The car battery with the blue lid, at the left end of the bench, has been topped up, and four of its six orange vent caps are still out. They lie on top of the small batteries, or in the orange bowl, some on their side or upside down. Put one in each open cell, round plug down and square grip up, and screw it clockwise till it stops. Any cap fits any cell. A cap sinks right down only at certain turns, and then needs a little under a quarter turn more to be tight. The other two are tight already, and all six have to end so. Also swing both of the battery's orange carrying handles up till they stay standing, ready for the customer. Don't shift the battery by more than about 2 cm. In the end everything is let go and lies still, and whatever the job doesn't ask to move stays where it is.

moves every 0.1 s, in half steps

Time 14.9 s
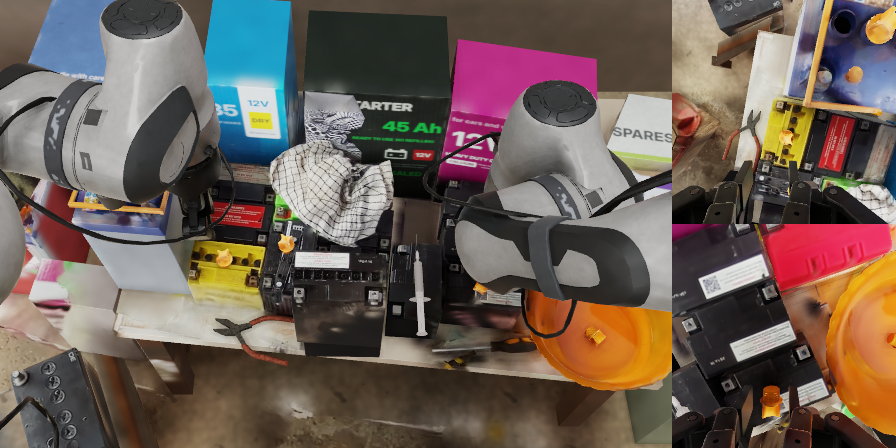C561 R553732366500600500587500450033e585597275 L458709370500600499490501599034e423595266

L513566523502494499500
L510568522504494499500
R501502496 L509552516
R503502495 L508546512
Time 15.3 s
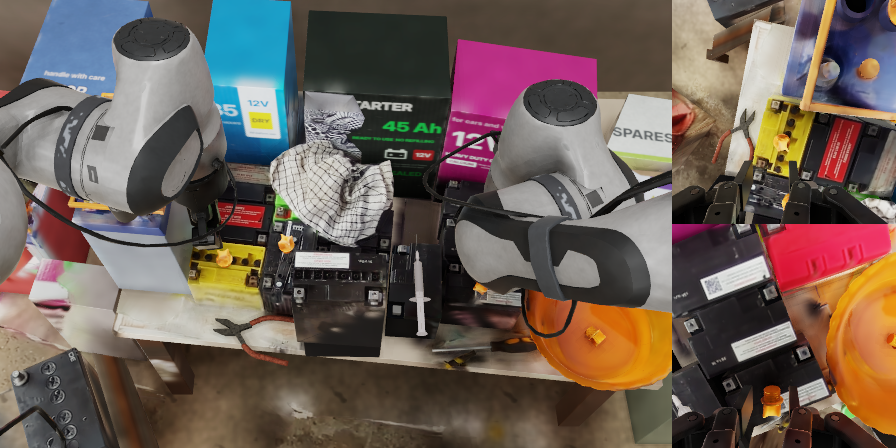C561 R553732367500600500587500450033e585597274 L459718372501600498488502599034e420596273

R501502496 L507540510
L505538511
L505534509
L505530509
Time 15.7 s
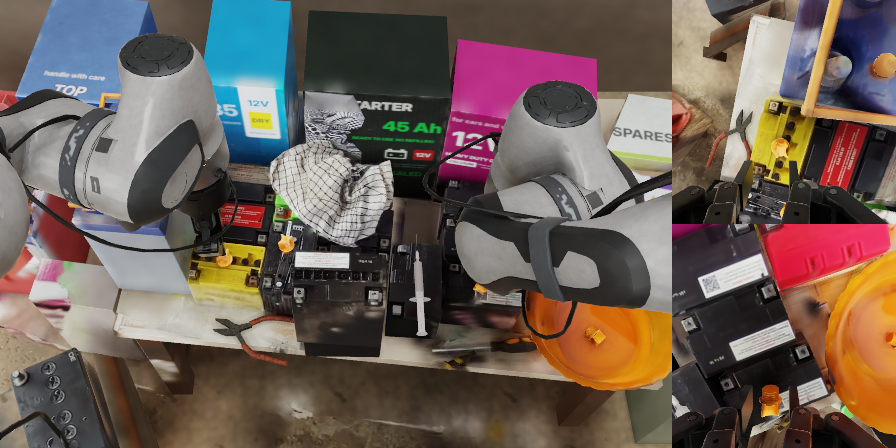C561 R553732366500600500587500450033e585597274 L459723372501600498487502599034e418598277

L505526509
L505524509
L503524510
L503524510
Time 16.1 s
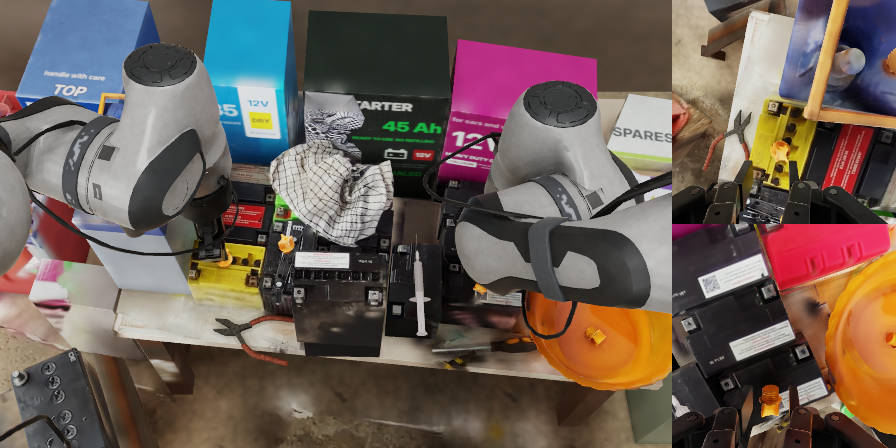C561 R553732366500600500587500450033e585597274 L459727372501600498487502599034e417598279

L503518510
L503512510
L503506510
L501504510
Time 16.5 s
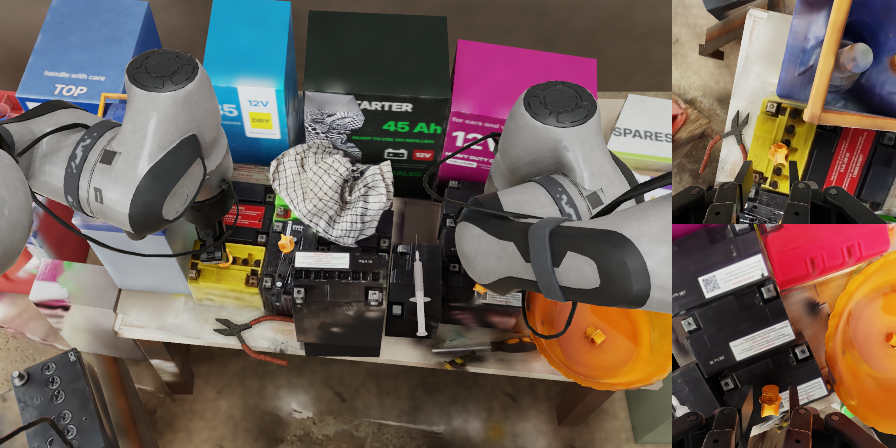C561 R553732366500600500587500450033e585597274 L459728372501600499487501599034e417599281

L502502508
L501502504
hold
hold
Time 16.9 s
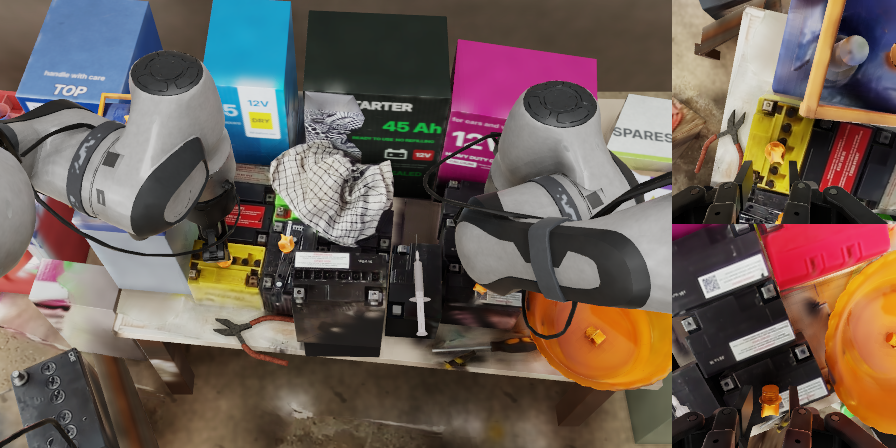C561 R553732366500600500587500450033e585597274 L459729373500600500487500599034e417599281

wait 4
R499516502 L500510500
R499528502 L500520500
R497530503 L500520500
R494538508 L502522501
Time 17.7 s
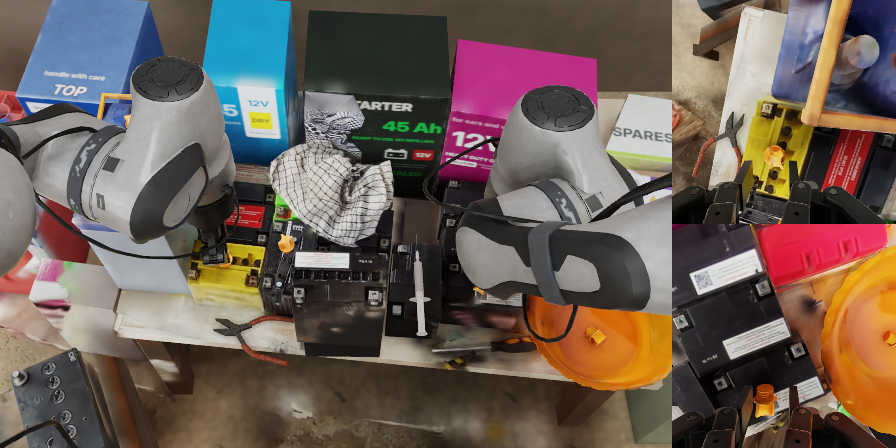C561 R553734365501600499587498450033e585597275 L459731373500600500487500599034e417600282

R491542513501498504500 L502522501
R490542515 L502520501
R490540515 L502518501
R492532515 L502516501500498500500
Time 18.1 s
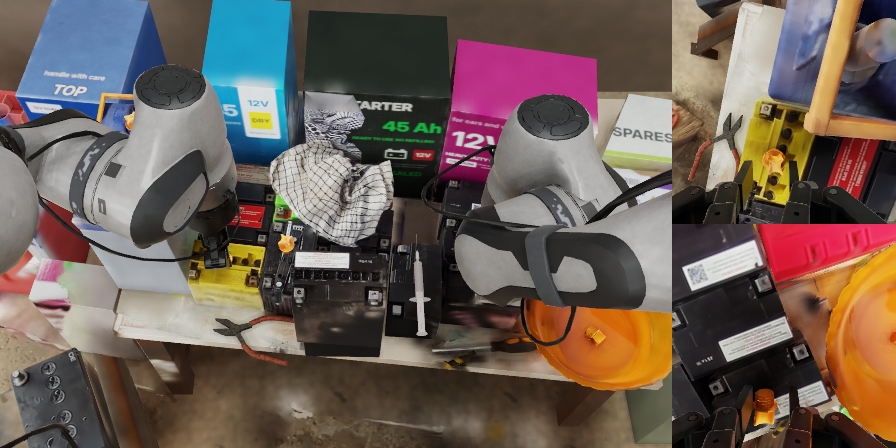C561 R553737365501600499587499451033e585598278 L459734373500600500487500599034e416601285

R494524516 L502516501
R496518516 L502518501
R496514516 L502518501
R496512516 L501512502
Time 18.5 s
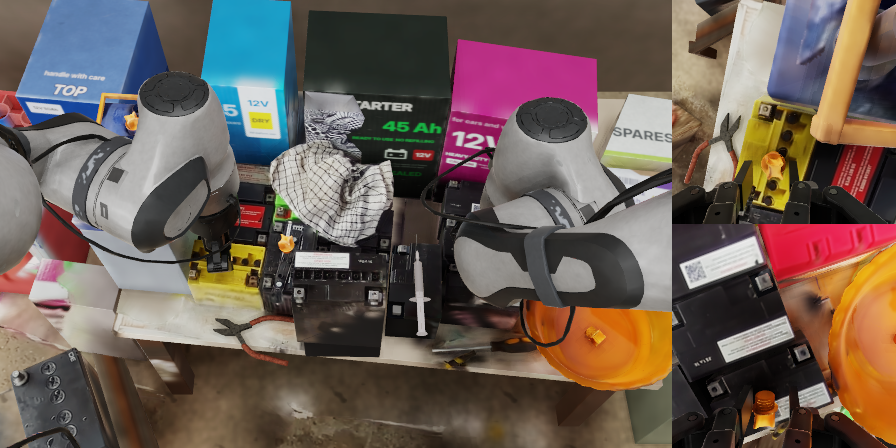C561 R553738365501600499587499451033e585599279 L460736373500600500486500599034e415602286

R496512516 L501506502
R498512513
R499510511
R498506507
